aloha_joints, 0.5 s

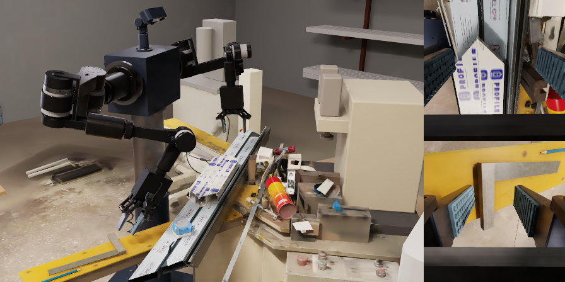R joints -14 10 -108 77 110 71, 200 -547 78, -43 -35 -84, -54 -64 54, 44. L joints -15 55 -103 82 -94 19, 332 179 181, 9 1 -100, 99 6 9, 81. Camera 897 -1680 847, -32 88 -34, 94 34 0
[-0.255, 0.954, -1.798, 1.424, -1.646, 0.324, 0.96, -0.245, 0.180, -1.885, 1.351, 1.928, 1.231, 0.52]

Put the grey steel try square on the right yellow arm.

[-0.254, 0.956, -1.798, 1.425, -1.639, 0.324, 0.99, -0.083, 0.335, -1.710, 1.405, 2.061, 1.184, 0.83]
